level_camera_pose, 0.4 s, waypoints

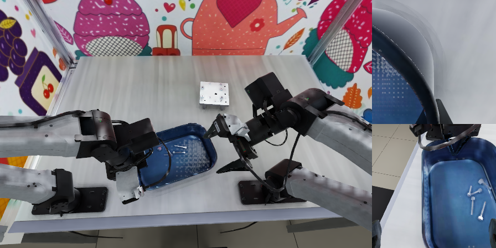R 86 449 198, -79 56 -25, -29 2 96, 97. L -135 558 186, 8 100 6, -94 9 -33, 3. Camera 609, 2 85 53, 100 -3 0
R521612300421556475471502596097 L466639297508600506406509467003

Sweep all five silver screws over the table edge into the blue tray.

R521612299421556475471502596098 L465645296508600503405508470000
